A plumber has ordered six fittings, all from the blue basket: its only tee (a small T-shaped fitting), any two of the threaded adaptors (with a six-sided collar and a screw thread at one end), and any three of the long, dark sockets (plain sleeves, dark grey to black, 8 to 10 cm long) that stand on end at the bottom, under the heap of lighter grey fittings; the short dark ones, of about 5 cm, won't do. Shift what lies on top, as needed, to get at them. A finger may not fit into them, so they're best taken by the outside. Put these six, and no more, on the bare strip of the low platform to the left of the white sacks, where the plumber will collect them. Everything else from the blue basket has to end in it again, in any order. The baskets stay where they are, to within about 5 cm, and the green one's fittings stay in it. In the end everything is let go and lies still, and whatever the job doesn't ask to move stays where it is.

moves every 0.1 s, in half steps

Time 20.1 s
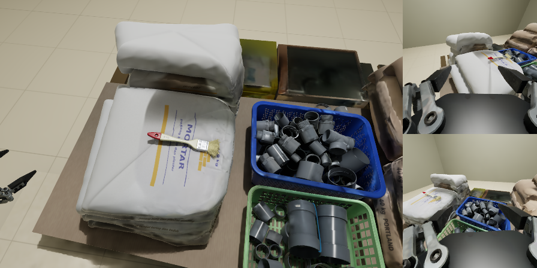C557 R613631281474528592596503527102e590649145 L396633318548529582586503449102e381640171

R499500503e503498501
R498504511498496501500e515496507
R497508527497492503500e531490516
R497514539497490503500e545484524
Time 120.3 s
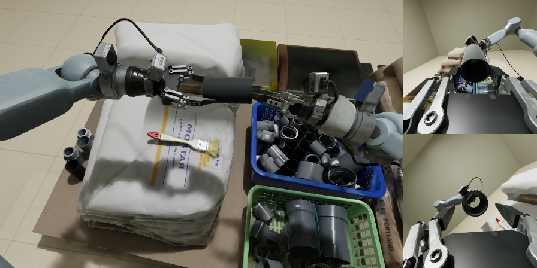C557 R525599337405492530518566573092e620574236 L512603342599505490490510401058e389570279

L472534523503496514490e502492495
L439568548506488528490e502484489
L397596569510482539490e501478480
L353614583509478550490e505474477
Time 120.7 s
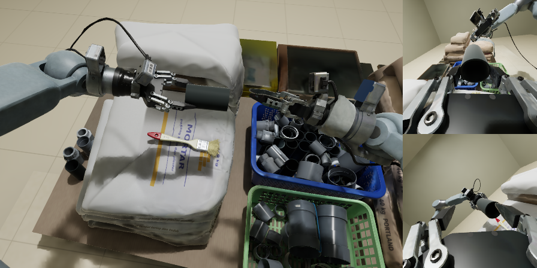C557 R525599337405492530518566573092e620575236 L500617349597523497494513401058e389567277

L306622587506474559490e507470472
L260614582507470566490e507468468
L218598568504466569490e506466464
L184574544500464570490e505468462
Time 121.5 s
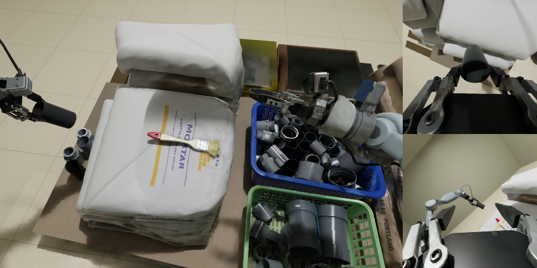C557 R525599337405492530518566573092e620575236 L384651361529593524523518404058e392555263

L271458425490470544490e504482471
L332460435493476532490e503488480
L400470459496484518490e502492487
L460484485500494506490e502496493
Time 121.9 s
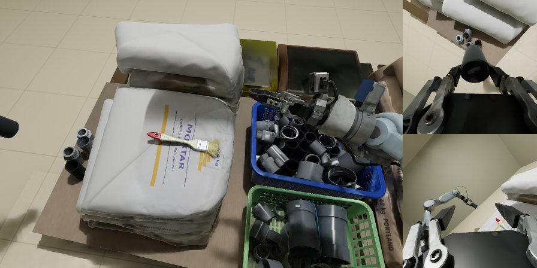C557 R525599337405492530518566573092e620575236 L347644348501598521535519408058e392552259

L490494497
hold
hold
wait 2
L502516506498500501490e500504511
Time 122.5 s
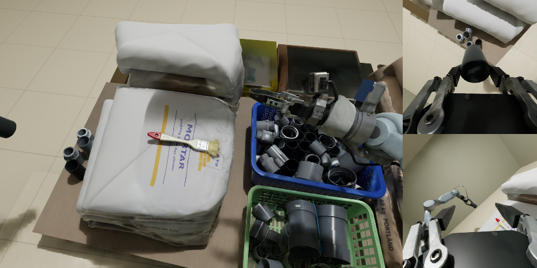C557 R525599337405492530518566573092e620575236 L346644348501598521535520408058e392553260

L507564519491498505490e502518540
L512630528483498511490e501538574
L521688522476498511490e500558596
L520720503472498512490e499576603
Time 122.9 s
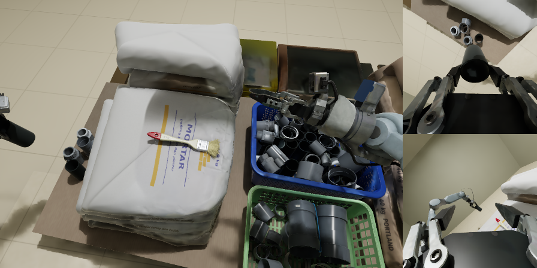C557 R525599337405492530518566573092e620575236 L347671354492599510536513408058e393560273

L517726481471500515490e499586596
L515708465475502513490e498586582
L512666457481502511490e498572558
L507604466488502507490e498548535
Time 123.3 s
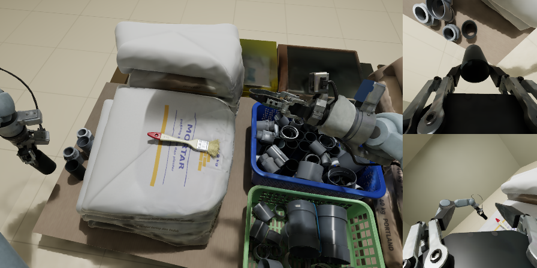C557 R525599337405492530518566573092e620575236 L349708347482598496535502406058e393575288

L505542485494502502490e499522515
L501508497
hold
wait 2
R506518511498502494500e499500504
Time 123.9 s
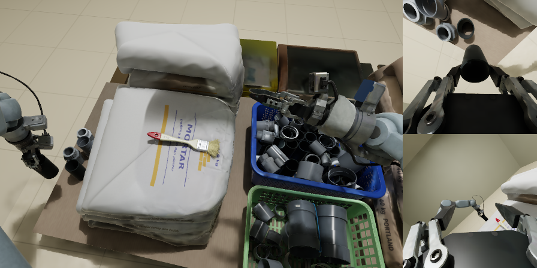C557 R525600338405493530518566573092e620574237 L349711346481598494534501406058e393577289

R523570541493506481500e491498522
R550638580485512463500e480496550
R581702607477518447500e471498574
R617746613472520434500e463508592
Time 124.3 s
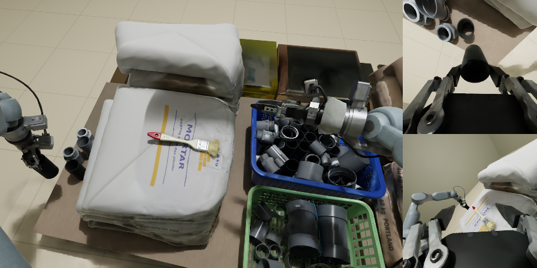C557 R534625351409519536539566564092e617574245 L349711346481598494534501406058e393577289

R652772604470518424500e455520605
R681772590472516417500e449534612
R699752573473512414500e444546610
R699714556476508417500e444556603
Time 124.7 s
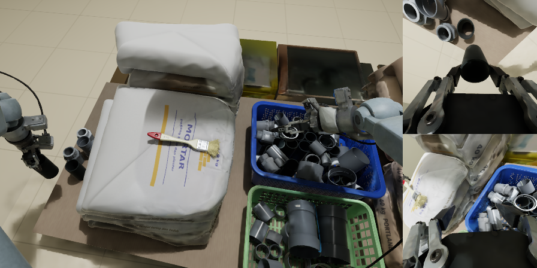C557 R567680369441573534578541547092e606580267 L349711346481598494534501406058e393577289

R686670545481506424500e445560590
R657624535485502435500e451558571
R616580528491500450500e461548552
R569540520496500472500e475530530
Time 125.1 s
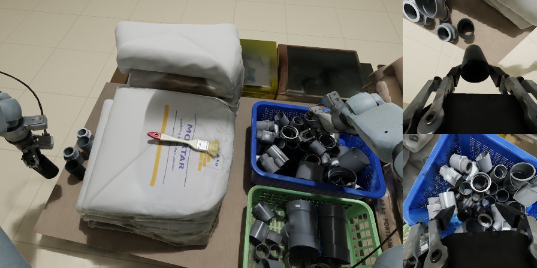C557 R600708376484595525590503543092e597592282 L349711346481598494534501406058e393577289

R527514509498500490500e490512512
R508502504
hold
hold
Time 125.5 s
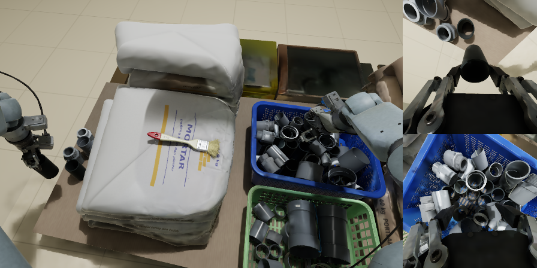C557 R602709377487596525590501543092e596594283 L349711346481598494534501406058e392577289

hold
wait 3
R496526506500500500469 L500530500
R491550512500500500469 L500560500
R491550510500500500478 L498560494
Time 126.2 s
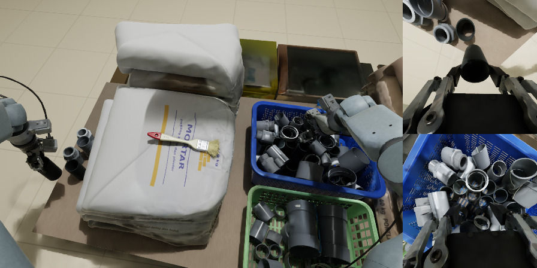C557 R601715378487596524590501543066e594598286 L349719346482598495534501406058e392581291

R494546513500500500493 L497558497
R493548517 L497564503
R493538511e479528518 L499550498
R495536508e479526518 L499550498
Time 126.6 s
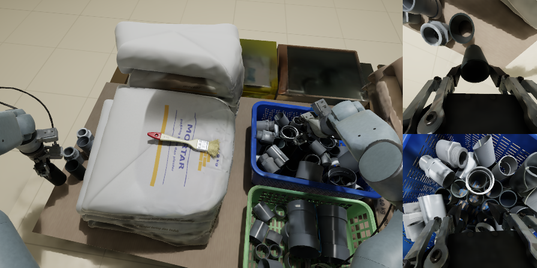C557 R599723380487596525590502543062e592604289 L349729345482598494534501406058e391588294

R502536510 L498554505
R499532504 L497546499
R498524507 L497538497
R497520510 L499534503
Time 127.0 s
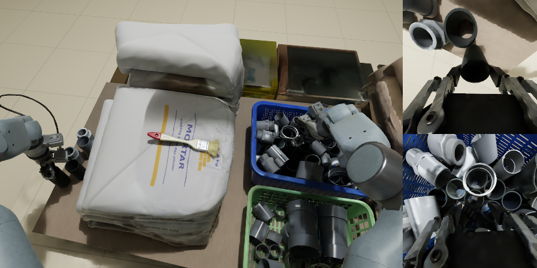C557 R600729382488596524590501543062e589610291 L349738346481598494534501406058e391595297

R496522508 L500532500
R496518506 L498526501
R496512506 L499520503
R496508506 L498516501
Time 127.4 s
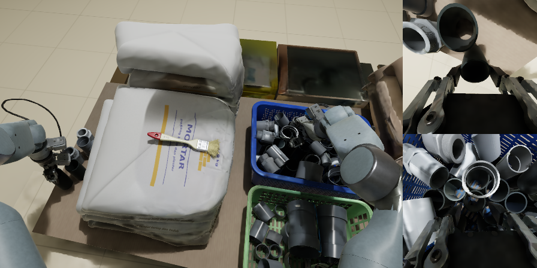C557 R599733383488596524590501543062e588614292 L349743346481598494534501406058e392599298

R498508505 L498512501
R497510503 L498510501
R497510503 L499508503
R496510506 L499510503
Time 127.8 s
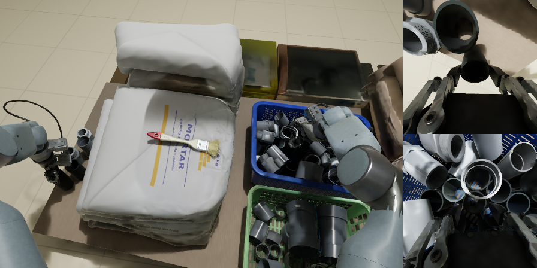C557 R599735383488596524590501543062e588616292 L349745346481598494534501406058e392601299

R496510506 L499510503
R497506503 L498506501
R498504501500500500460 L499502503500500500518
R499502503500500500460 L499504503500500500518
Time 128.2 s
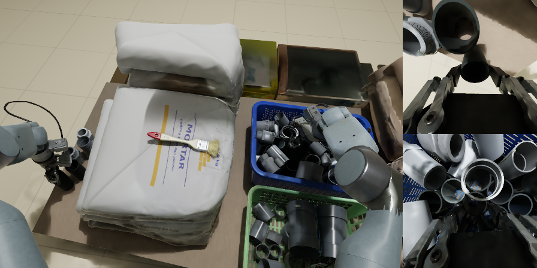C557 R599736384488596524590501543054e587618293 L349746346481598494534501406064e392602299

R498502501501500502460 L498504501500500500515
R498502501501500502460 L500502500500500500505
R498502501500500500460e493496505
Re493494505
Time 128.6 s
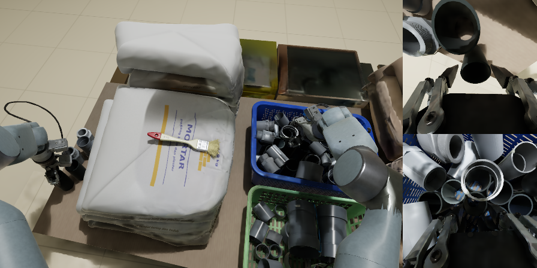C557 R599736384487596525591501542054e586618293 L349746346481598494534501406074e392602299

hold
hold
hold
R501496496
R499490492
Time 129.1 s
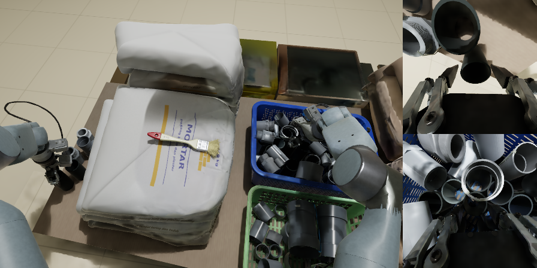C557 R598736384488596524590501543054e586617293 L349746346481598494534501406074e392602299

R499490485
R502490482
R502492489
R500492489
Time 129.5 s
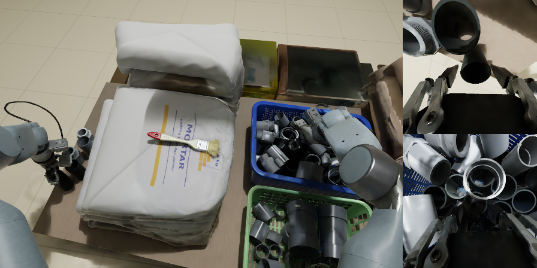C557 R598735381487596524590501543054e588613292 L349746346481598494534501406074e392602299

R501494491
R503494490
R504494492
R504492492
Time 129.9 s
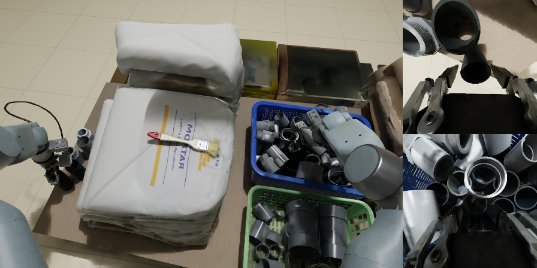C557 R597735378487596524590501543054e589610291 L349746346481598494534501406074e392602299

R504492492
R504494492
R505494496
R504494501
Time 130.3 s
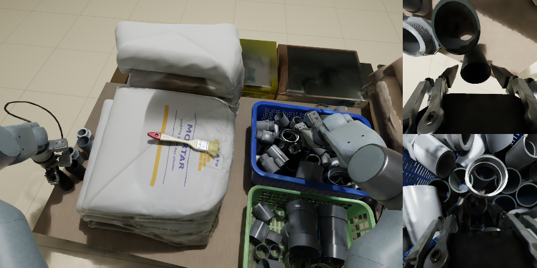C557 R597735376487596524590501543054e590608291 L349746346481598494534501406074e392602299

R505494502
R505494502
R505494502
R503494503
hold
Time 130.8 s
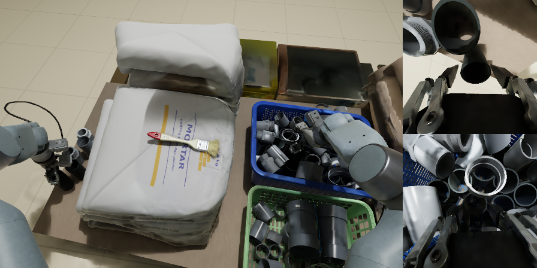C557 R598734377487596524590501543054e590608290 L349746346481598494534501406074e392602299

hold
hold
hold
R507470485 L500458500
R513438472 L500414500
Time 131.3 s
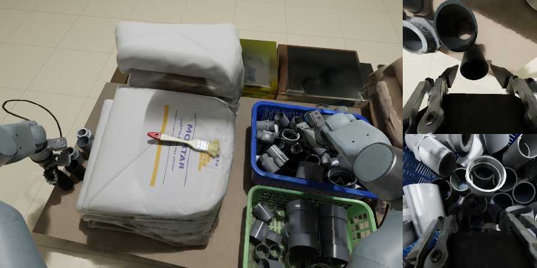C557 R599730375487596524590501543054e591604289 L349741346481598494534501406074e391598298

R512418481 L499392504503498497512
R503418490 L502394499502498493512
R499422496 L501396497501496491508
R499422498 L500396500503496490500
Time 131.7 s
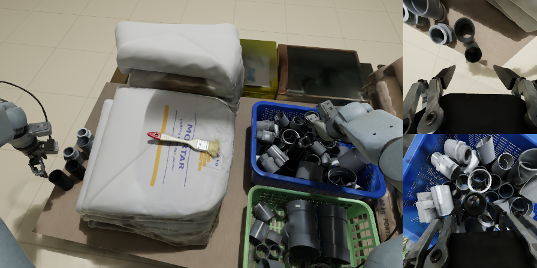C557 R600714373487596525590501543054e593591284 L350719346486599494536500407086e390584291

R500420500 L504396501504496488500
R500420500 L508396499503496486500
R500420500e480446486 L523400500505496483500
R497420499501500502490e474448488 L532402501506496481500
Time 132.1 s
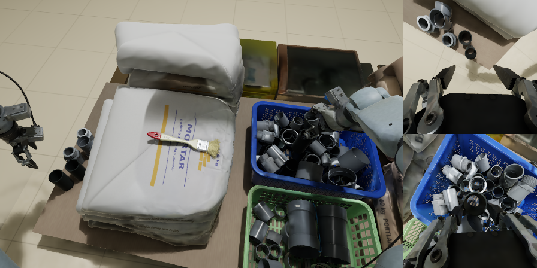C557 R599698373487596525591502542054e591580280 L354698346497600496538498408086e388573281

R496420499 L555410499508498476500
R497420499501500502490 L570418498509498471500
R483422495502502512490 L585426495508498469500
R474422492502504518490 L592432496510498469500
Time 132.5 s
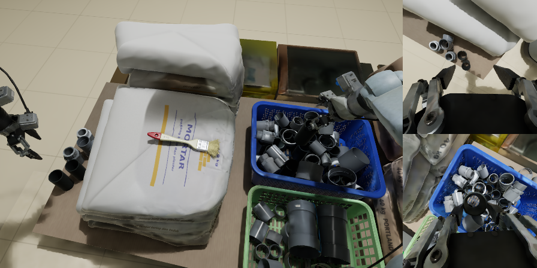C557 R597682372481595526591507542054e590572276 L370681347518598503539495408086e385566270

R466424487502506525490e498466475 L598436494509498465500
R458426490505504530490e496470478 L600436494507498466500
R462432484502504529490 L600436496509500467500
R460432485503506531490 L603434497509502467500
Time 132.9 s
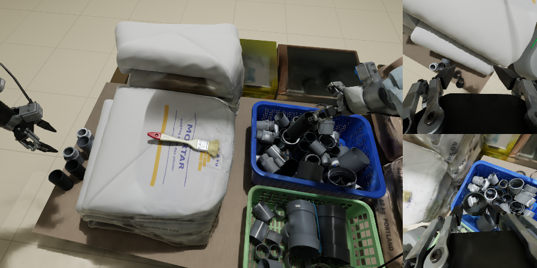C557 R589667369462588529589526538054e591566270 L391668346541591509539491408086e381564261

R454430485503506533490 L602436493509502467500
R450430484503504533490e506478475 L602436495509502467500
R449430482503504533490e498478477 L604436492509506467500e488500468
R454432478502504529490 L604436492509508467500e489502474
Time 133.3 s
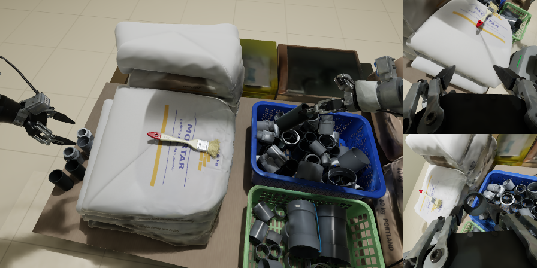C557 R579652366443575533581546536054e593563264 L412654346562577513534489407086e378564253

R449432478501502532490 L602436493508508469500
R447430477503502533490 L602436493508508469500
R442428476503502533490e502480471 L604434492509508467500
R437428472503500533490e499478473 L604436492509508467500
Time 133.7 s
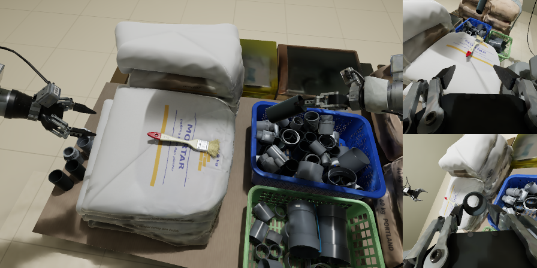C557 R569637361427559535569563536054e596559257 L433640345579560515527488405086e375566250

R438434469502498529490 L603436491510508469500
R435430468503498531490 L603434491511510471500
R433428469505496532490 L603434491511512471500
R430428466505496532490 L603436491509512471500e481534513
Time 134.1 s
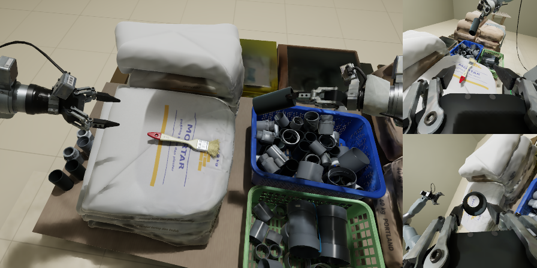C557 R558624356417543536555575538054e598557251 L451627345589543514520490403086e372570249

R430430464505496530490 L602438489509514471500e485534523
R427430463505494530490 L603434491509514471500
R427430463505494530490 L601436491509514473500
R426430461505494530490 L600440489509516473500
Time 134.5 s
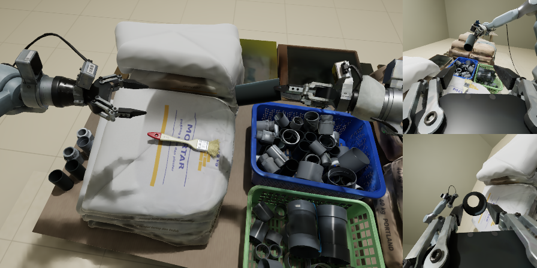C557 R545610349409522535536583542054e601555244 L472612344597522508510494401086e371575255

R426430461505494530490e532514465 L602440489509516473500
R426432461505492530490e540522469 L603440491510514475500
R426428459505492532490 L600440489510514475500
R424428459506494530490 L600440489509514473500
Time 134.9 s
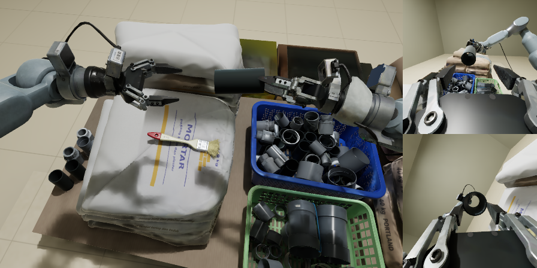C557 R529594341405497532512588547054e606558238 L495596342600499498498502400086e377574267

R454460474504496516490 L559470494505510485500
R483490487e515514495 L518498496
Re514514497
hold
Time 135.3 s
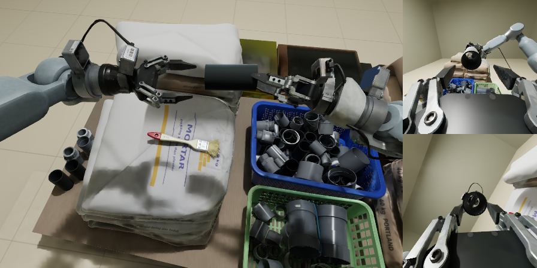C557 R526591339405492531508587548054e608559237 L500594341600496495495503400086e380573272

R497502497
R497502499
hold
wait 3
L524496502e512494509
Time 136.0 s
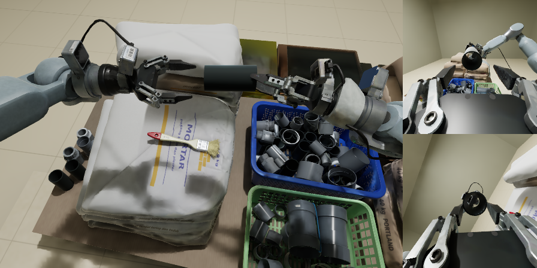C557 R526591339405492530508588548054e608559237 L500594341600496495495503400086e380574272

L572490506e534484530
L585488501499502498500e541482536
L549496493e522490520
L512504498
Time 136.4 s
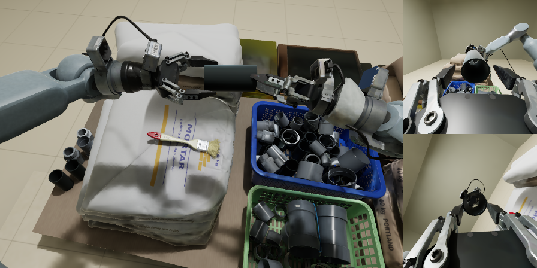C557 R525591339405492530508588548054e608559237 L512592342600495494495503400086e385571277

hold
hold
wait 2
L502500499500500500460
L500500500500500500460
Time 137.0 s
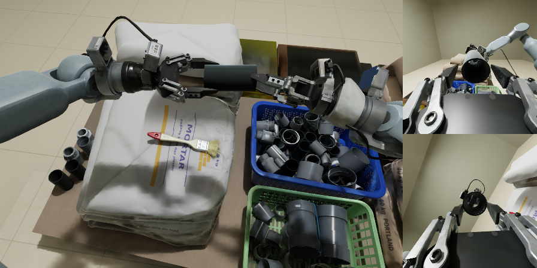C557 R526591339405492530508588548054e608559237 L512592342600495495495503400075e385571277

L500500500500500500460
L500500500500500500460
L500500500500498500460
L500500500500498500460
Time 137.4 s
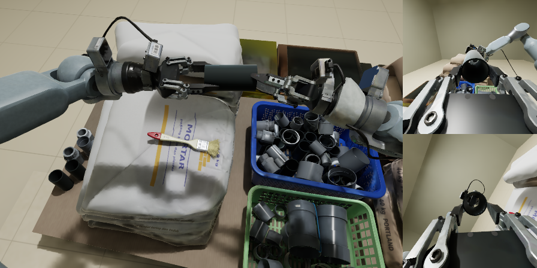C557 R526591339405492531508588548054e608559237 L512592342600494495495503400054e385571277

L500500500500500500460
R499500498500500500540
R499500498500500500540
R500500500500500500540
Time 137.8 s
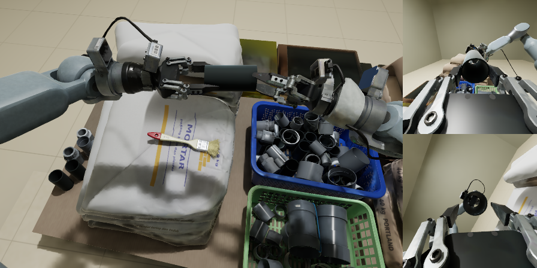C557 R525591339405492530508588547083e608559237 L512592342600494495495503400054e385571277

R500500500500500500526
R500500500500500500512
R500500500500500500505
hold
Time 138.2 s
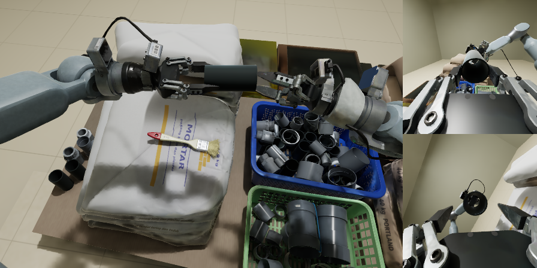C557 R525591339405492530508588548101e608559237 L512592342600494495495503400054e385571277

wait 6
L498506501499500503490e501498497
L490524508500498511490e502492495
L476550517502494518490e507482489
L461570527503492526490e512472485
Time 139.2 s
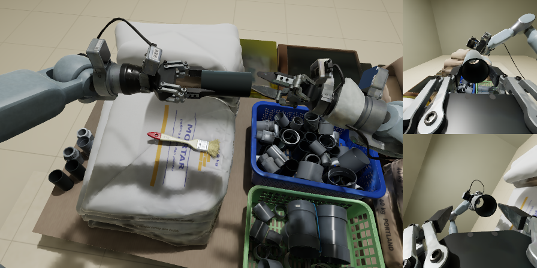C557 R525591339405492530508588548101e608559237 L509600344600504497497503400054e387568275

L442588534502490535490e514466480
L418596542502486542490e516460473
L389602546502482548490e519456465
L358602549502478552490e521452458
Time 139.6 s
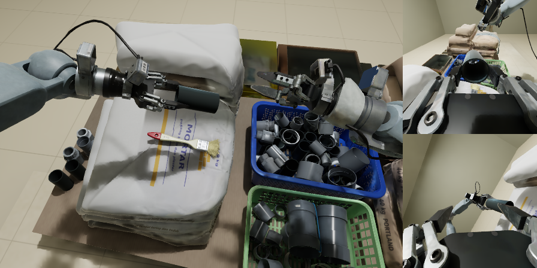C557 R525591339405492530508588548101e608559237 L494619351595532505503505400054e390561271

L327592545501474555490e521450452
L297576539501470557490e523450447
L272558529499468556490e524452442
L254536512498466554490e523456441
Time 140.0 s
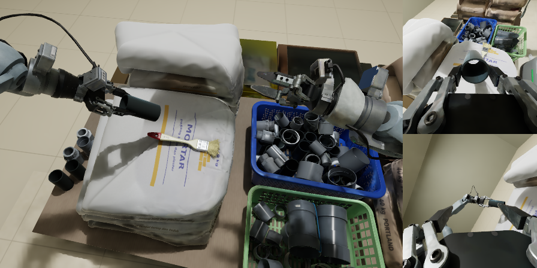C557 R525591339405492530508588548101e608559237 L454638358571567521519509402054e395551261

L242516493497462552490e524460436
L241496470497460550490e524462432
L250480450495460544490e523468434
L267468433495460538490e520474438
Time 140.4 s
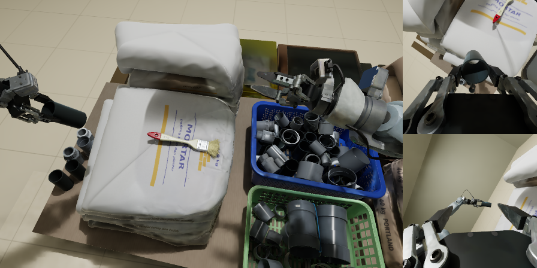C557 R525591339405492530508588548101e608559237 L401640353535588532540517410054e400544248

L291464422495462534490e519478442
L324462419498468529490e517482447
L360466423497474522490e514488457
L399474439497478514490e508492469
